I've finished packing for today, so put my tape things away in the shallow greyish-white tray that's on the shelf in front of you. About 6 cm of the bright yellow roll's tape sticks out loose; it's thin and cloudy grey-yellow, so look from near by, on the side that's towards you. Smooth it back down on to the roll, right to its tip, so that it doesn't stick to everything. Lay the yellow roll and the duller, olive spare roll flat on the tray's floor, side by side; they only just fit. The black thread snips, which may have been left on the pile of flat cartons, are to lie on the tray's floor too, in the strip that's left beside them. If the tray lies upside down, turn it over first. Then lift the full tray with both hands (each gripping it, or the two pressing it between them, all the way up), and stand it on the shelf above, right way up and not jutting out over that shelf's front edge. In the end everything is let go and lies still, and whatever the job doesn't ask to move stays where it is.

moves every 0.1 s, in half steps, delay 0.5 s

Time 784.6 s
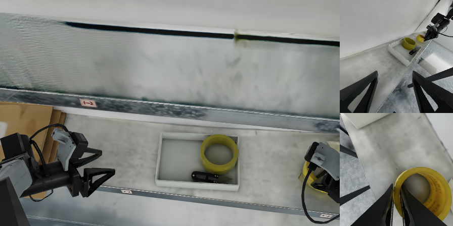C558 R576719336457587525552501585016 L455702344582539542554471421071

R500504498
R500504498
R500504498
R497506496494512501537
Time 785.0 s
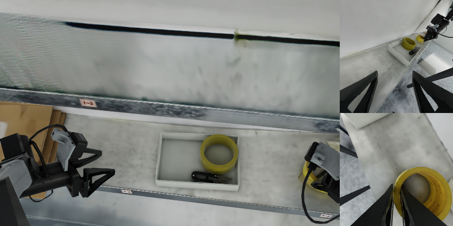C558 R576719336457587525552501585016 L455702344582539542554469422071

R493506495492522503537
R493498505494536503519
R494488515500546502500
R494480515502552500500
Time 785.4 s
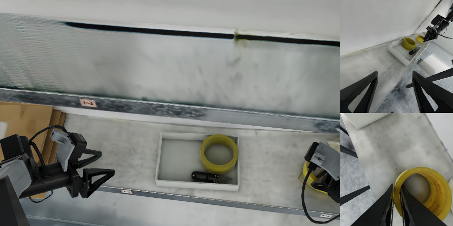C558 R576719336457587525552501585016 L455703344582539541554468422071

R493474511502554500500
R495474509502556502500
R497478508502558502500
R499480506500558502500
